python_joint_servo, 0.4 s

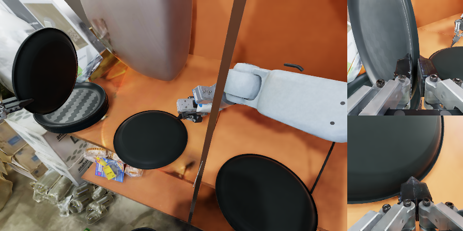R joints -84 -63 52 95 80 -2 -40, 569 -111 21, 45 44 -78, 87 -1 50, 0. L joints -20 -16 19 -74 -67 22 69, 552 305 202, 48 -87 -8, -86 -46 -20, 8. Camera 103 10 515, 69 -15 -71, -22 -98 0
right.servo_j([-1.460, -1.093, 0.914, 1.662, 1.400, -0.040, -0.699])
right.gripper.move(0.000)
left.servo_j([-0.355, -0.282, 0.336, -1.299, -1.173, 0.383, 1.206])
left.gripper.move(0.008)

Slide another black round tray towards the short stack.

right.servo_j([-1.455, -1.112, 0.931, 1.691, 1.420, -0.063, -0.690])
left.servo_j([-0.497, -0.301, 0.362, -1.351, -0.884, 0.392, 1.254])
left.gripper.move(0.000)
